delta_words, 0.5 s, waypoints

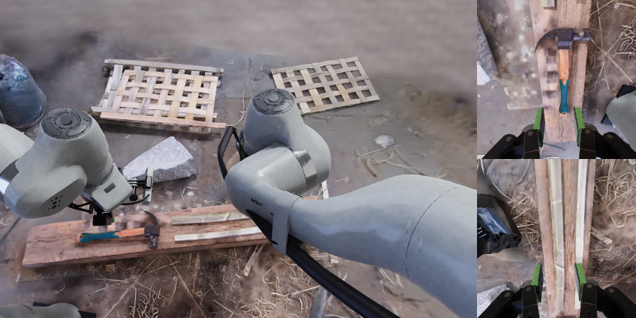R 52 762 307, 0 100 -7, 11 -7 -99, 44. L -310 752 256, -13 99 -7, 10 -6 -99, 39. Camera 950, 0 88 47, 100 0 0

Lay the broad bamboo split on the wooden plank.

R right 1 near 3 tipaway 0 open 1 L right 0 tipaway 0 open 1
